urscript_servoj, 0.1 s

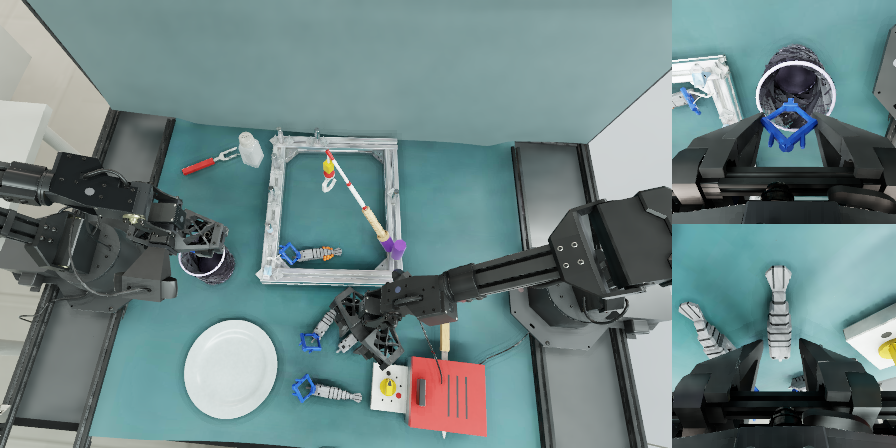R joints 11 19 25 19 30 131, -119 -52 17, -22 24 -94, -73 -69 0, 36. L joints 3 -24 44 2 67 94, 15 247 144, 1 -3 -100, 4 100 -3, 46. Camera -175 -21 802, 36 2 -93, 7 -100 1
servoj([0.1902, 0.3234, 0.4405, 0.3310, 0.5153, 2.2898]) # right
rq_move(128) # right
servoj([0.0606, -0.4199, 0.7741, 0.0338, 1.1715, 1.6484]) # left
rq_move(89) # left

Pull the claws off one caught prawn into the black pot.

servoj([0.1920, 0.3167, 0.4406, 0.3286, 0.5158, 2.2923]) # right
servoj([0.0743, -0.3845, 0.7864, 0.0251, 1.1605, 1.6492]) # left
rq_move(127) # left
